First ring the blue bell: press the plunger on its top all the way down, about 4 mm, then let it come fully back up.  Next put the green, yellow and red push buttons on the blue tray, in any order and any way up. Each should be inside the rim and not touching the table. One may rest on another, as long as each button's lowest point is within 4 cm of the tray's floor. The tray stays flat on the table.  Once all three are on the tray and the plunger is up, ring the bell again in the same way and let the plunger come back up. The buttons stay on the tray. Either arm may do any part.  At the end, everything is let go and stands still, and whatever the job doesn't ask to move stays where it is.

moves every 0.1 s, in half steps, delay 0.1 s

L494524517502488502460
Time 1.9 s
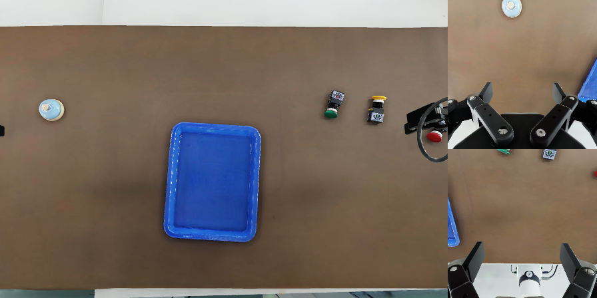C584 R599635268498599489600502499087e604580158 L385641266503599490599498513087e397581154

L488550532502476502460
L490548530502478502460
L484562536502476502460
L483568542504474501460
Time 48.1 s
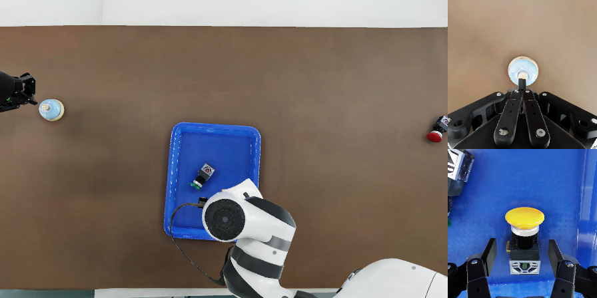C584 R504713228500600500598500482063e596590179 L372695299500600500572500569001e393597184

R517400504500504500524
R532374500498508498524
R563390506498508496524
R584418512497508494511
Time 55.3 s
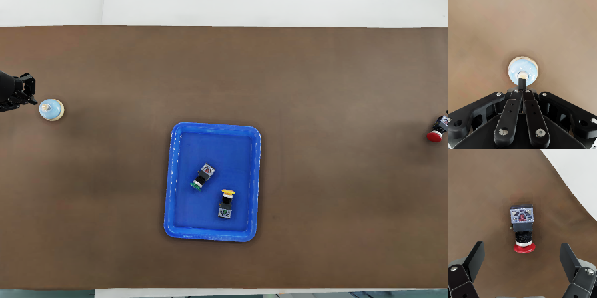C584 R667697286500600499572500430087e641597175 L372695299500600500572500569001e393597184

R500498496
R500498496
R501498496
R501498496
R501522492
R502548488
R503570490
R501582496
R499580506
R497572510506502501500
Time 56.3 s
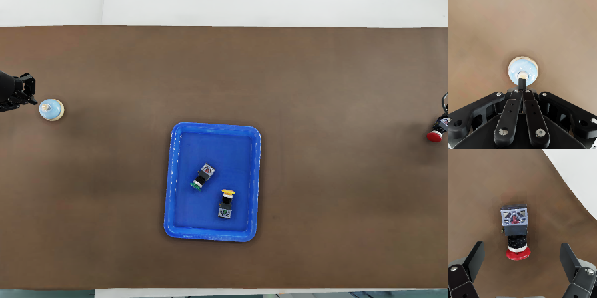C584 R668705283501600497572497430087e642598175 L372695299500600500572500569001e393597184

R496558513506502501500
R496546513506500501500
R498532512
R498524512
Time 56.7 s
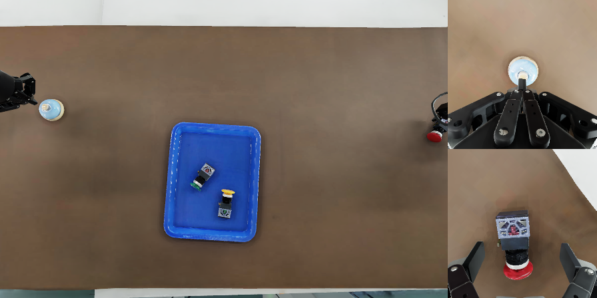C584 R668712283501600498571498430087e643600177 L372695299500600500572500569001e393597184

R498518512504500501460
R498514512504500501460
R498514512504500501460
R498514512504500501460
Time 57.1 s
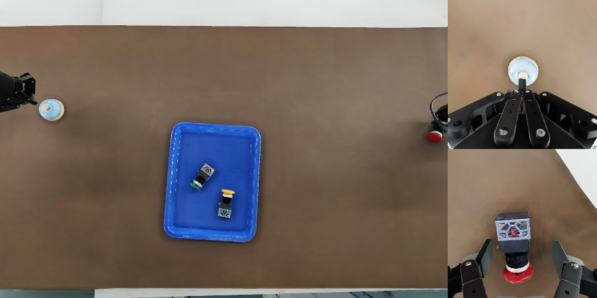C584 R668713283501600498572498430063e644600177 L372695299500600500572500569001e393597184

R499514510504500501460
R499512510504500501460
R501510508504500501463
R499510508504500501463
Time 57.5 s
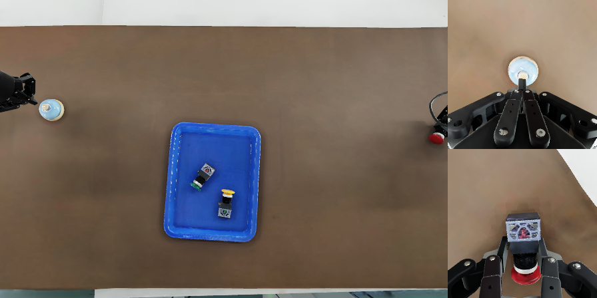C584 R668713283501600498572498430037e644600178 L372695299500600500572500569001e393597184

R499510508504500501463
R499510506
R499510506
R499510504
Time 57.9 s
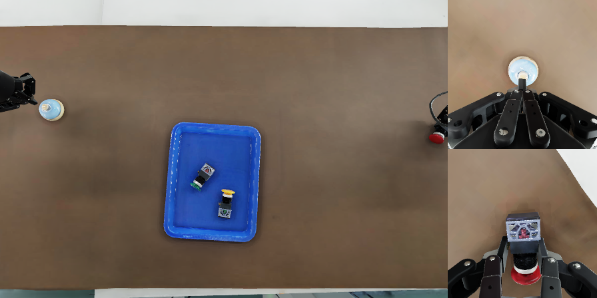C584 R668713284501600499572499430037e644601178 L372695299500600500572500569001e393597184

R499510504
R498484502
R496458502
R486422498
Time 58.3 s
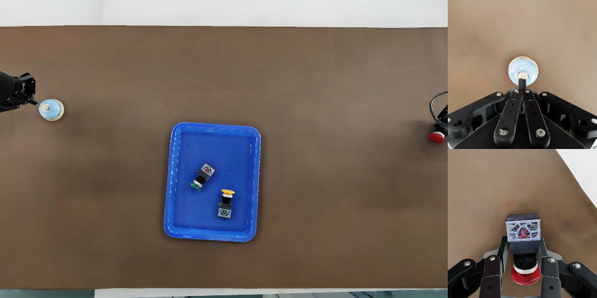C584 R668713284501600500572499430037e644600177 L372695299500600500572500569001e393597184

R475388493
R474396487
R477418479
R483448474494500503490
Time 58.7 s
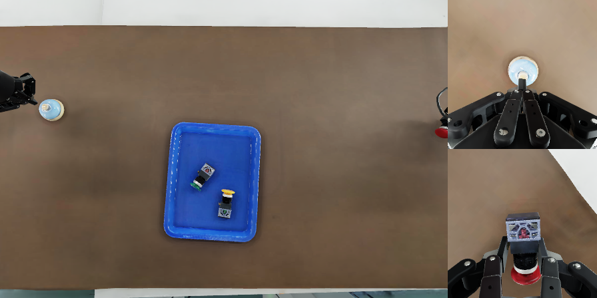C584 R667704287502600502571500430037e642598176 L372695299500600500572500569001e393597184

R485470476495500505490
R489482479495498505490
R492490485
R495496491
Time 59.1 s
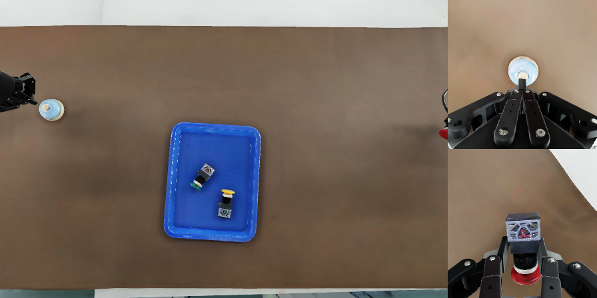C584 R665700285501600500571500429037e640596174 L372695299500600500572500569001e393597184

R497498494
hold
hold
hold
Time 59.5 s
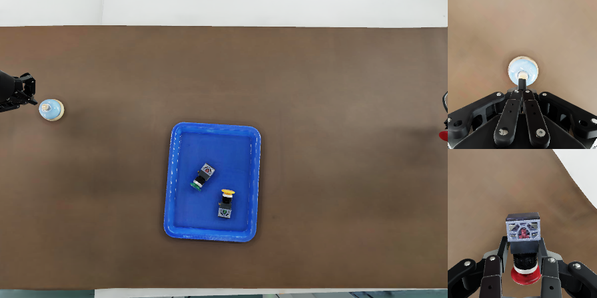C584 R665699283500600499572500430037e639595174 L372695299500600500572500569001e393597184

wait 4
R472490499
R445478495
R449478494
R438476488
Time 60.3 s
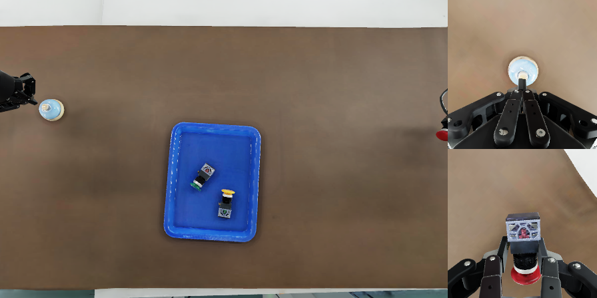C584 R661698284499600500572501431037e638594173 L372695299500600500572500569001e393597184

R430478485
R419482484
R411486485500506498490
R409492485501506496490
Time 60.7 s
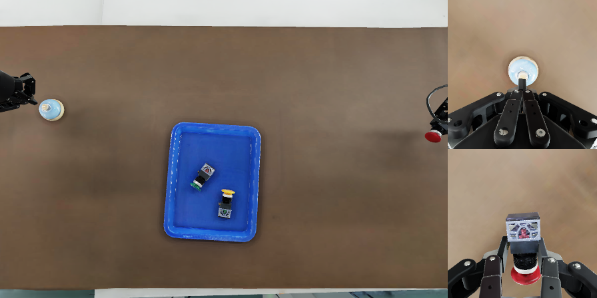C584 R649695282498600499573501432037e633590171 L372695299500600500572500569001e393597184

R412496487501506496490
R410498491503504496490
R408498493504504498490
R411500497506504497490
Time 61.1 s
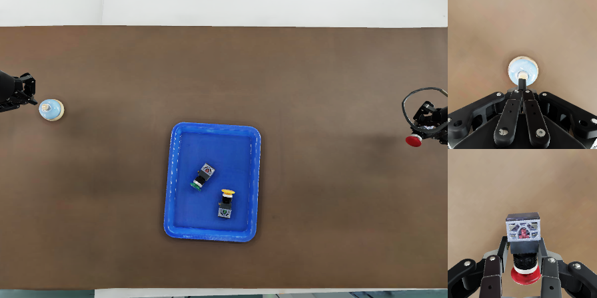C584 R635694279499600498573499432037e627587169 L372695299500600500572500569001e393597184

R411500497506506497490
R411498497505506495490
R411498497505506495490
R409496499506504497490
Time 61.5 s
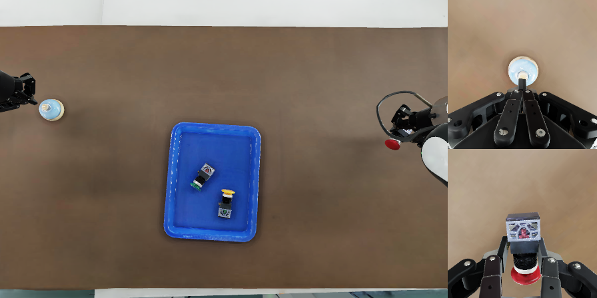C584 R621694277499600497573499431037e622585167 L372695299500600500572500569001e393597184

R409496499506504497490
R411496499506504497490
R409496499506504497490
R407496499506504497490
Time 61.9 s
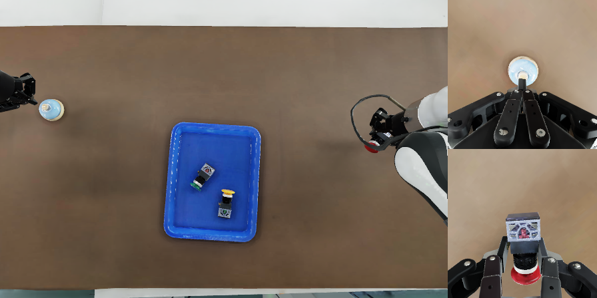C584 R609695275499600497573498432037e618584167 L372695299500600500572500569001e393597184

R407496501508504499490
R405496502508504499490
R405494502508506499490
R407494501506506499490
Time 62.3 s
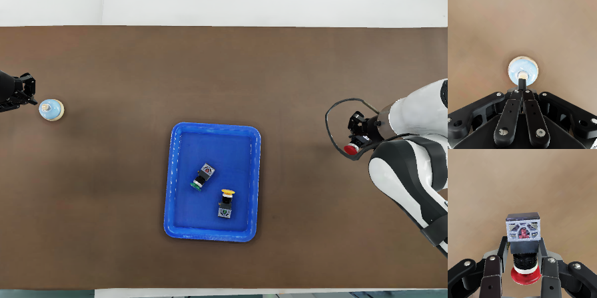C584 R593695272499600497573498432037e614583166 L372695299500600500572500569001e393597184

R405494502506504499490
R405494502506504499490
R406496504506504499490
R404496504506504499490
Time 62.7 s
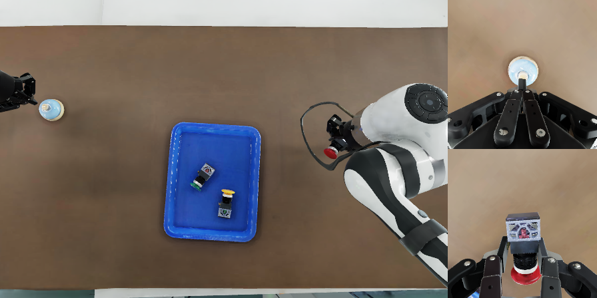C584 R579695270500600497573498431037e611583167 L372695299500600500572500569001e393597184

R402498504506504499490
R404498508506504499490
R403498510506502499490
R401498514
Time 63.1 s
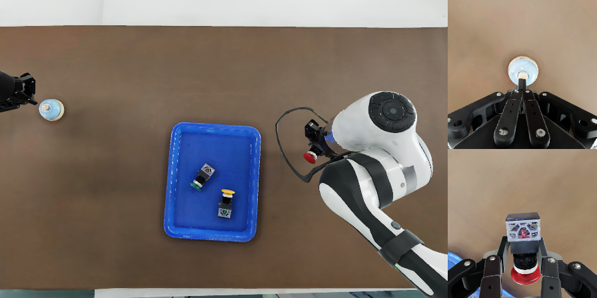C584 R565694267500600498572498431037e608583167 L372695299500600500572500569001e393597184

R402500518
R398502519
R398504519
R400506519
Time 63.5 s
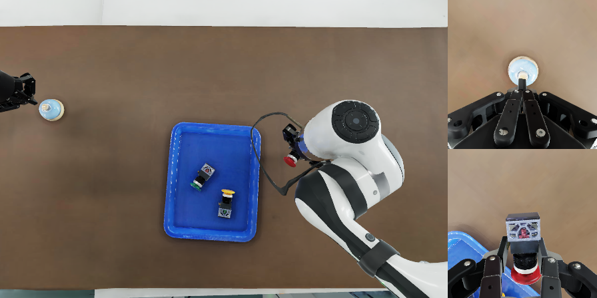C584 R551694265501600500572499431037e605584169 L372695299500600500572500569001e393597184

R398506519
R398506519
R400506519
R400508519
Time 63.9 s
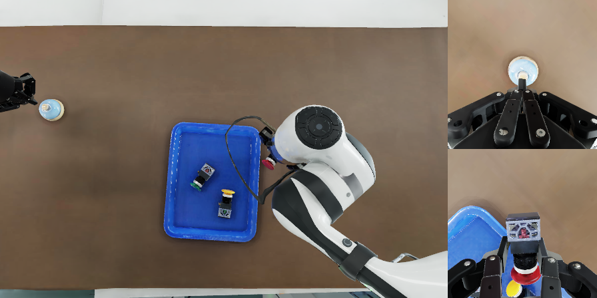C584 R536694263500600500573500431037e603587174 L372695299500600500572500569001e393597184

R400508519
R402510520
R404526520
R408542522
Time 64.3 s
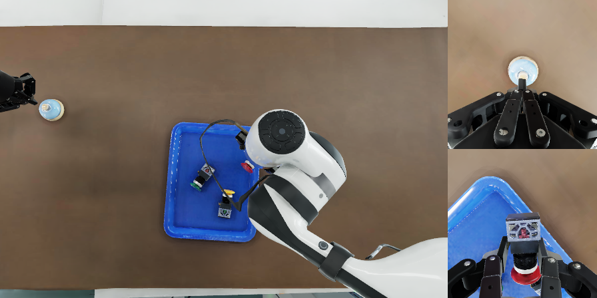C584 R524694261500600500573500431037e601590178 L372695299500600500572500569001e393597184

R416552523
R439564526
R457568528
R474564531
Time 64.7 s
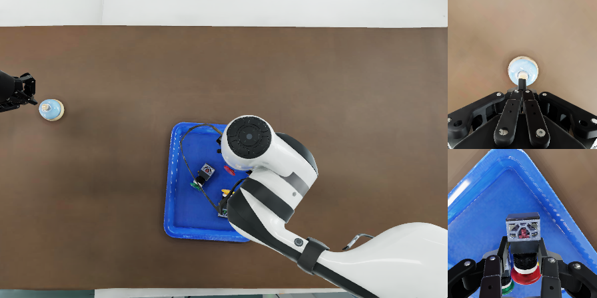C584 R512698259500600499573499432037e596594184 L372695299500600500572500569001e393597184

R480550533504504500490
R480542535504504501490
R480538533506504501490
R480536531506504501490
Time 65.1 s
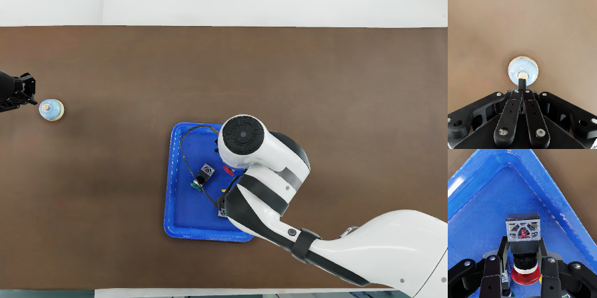C584 R511706259501600497573497431037e595598189 L372695299500600500572500569001e393597184

R480536531508504501490
R481530529508504501490
R481530529508504501490
R483532526506504501490
